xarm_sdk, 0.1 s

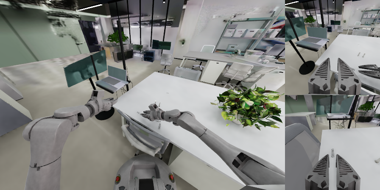R 540 6 54, 56 59 -58, 73 -69 0, 29. L 531 234 246, 85 -23 -47, -25 -97 0, 33. Base. Camera 53 25 666, 78 -2 -62, -2 -100 0
right.set_servo_cartesian([539.8, 5.5, 53.8, 179.8, -54.2, 46.8])
right.set_gripper_position(209)
left.set_servo_cartesian([530.6, 234.0, 245.9, 179.6, -62.0, -14.3])
left.set_gripper_position(237)
base.move(0.0, 0.0, 0.0)

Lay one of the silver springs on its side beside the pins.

right.set_servo_cartesian([541.1, 9.4, 41.7, 179.9, -53.8, 46.8])
right.set_gripper_position(218)
left.set_servo_cartesian([530.5, 234.1, 246.1, 179.6, -62.1, -14.4])
base.move(0.0, 0.1, 0.0)
